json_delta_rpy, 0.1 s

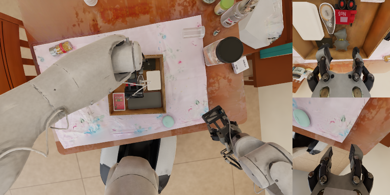R 316 -270 114, 12 12 -98, 71 -71 0, 54. L 476 116 79, -4 -1 -100, -27 96 0, 67. Camera 444 44 706, -13 -2 -99, 18 -98 0

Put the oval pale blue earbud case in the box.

{"right": {"grip": 0.44}, "left": {"position": {"x": -7.3, "y": -9.4, "z": 6.9}, "rotation": {"roll": 0.0, "pitch": -0.5, "yaw": 1.4}, "grip": 0.55}}
